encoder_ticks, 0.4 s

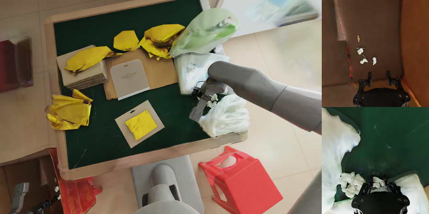R joints 95 54 -126 -88 -5 -17 56, 415 -297 14, 1 0 -100, 60 80 0, 26. L joints -26 96 97 -87 -91 14 -6, 97 579 -107, 9 5 -99, 11 -99 -4, 39. Camera 284 -70 703, 19 -4 -98, -24 -97 -1
3125,2659,618,1044,1992,1859,2688,26,1747,3144,3157,1055,1018,2203,1983,39

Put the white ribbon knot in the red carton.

3136,2666,620,1036,1996,1856,2700,0,1721,3243,3102,1006,1035,2279,1880,39
